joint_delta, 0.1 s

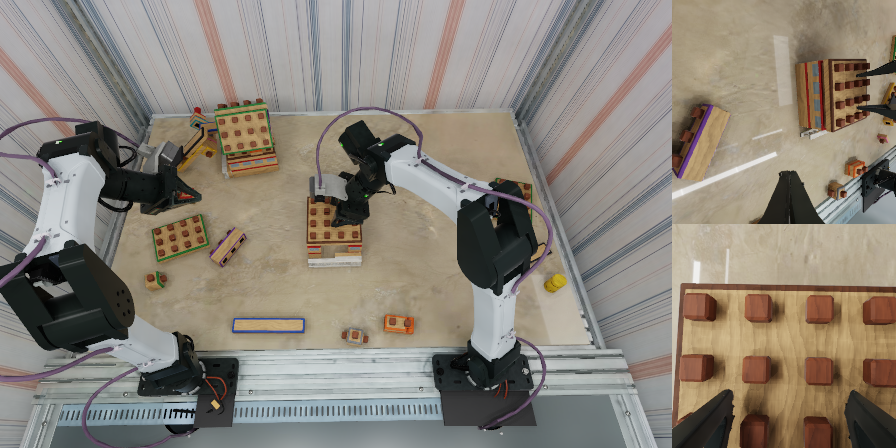R joints 34 115 93 -52 -25 -55, 336 -5 105, -2 49 -87, 100 3 -1, 57. L joints 17 92 82 -76 45 13, 316 280 211, 27 -65 -71, -6 -75 66, 0. Camera -113 -6 845, 49 0 -87, -2 -100 -1

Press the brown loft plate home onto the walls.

R487450433513509413501 L450538544492447397500
